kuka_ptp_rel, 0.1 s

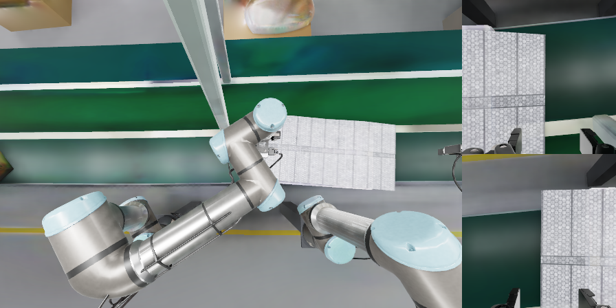R joints 29 -85 93 -98 -90 -56, 369 -781 267, 0 1 -100, 9 100 1, 60. L joints 31 -73 79 -96 -90 -53, 436 -69 265, 0 1 -100, 9 100 1, 60. Camera 306 2 985, 9 5 -99, -1 -100 -5

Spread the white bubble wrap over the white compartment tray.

R: PTP_REL {A1 0.00, A2 -0.04, A3 0.07, A4 -0.03, A5 0.00, A6 0.00}
R: GRIP(59.8)
L: PTP_REL {A1 -0.05, A2 0.02, A3 0.03, A4 -0.04, A5 0.00, A6 -0.04}
L: GRIP(60.3)
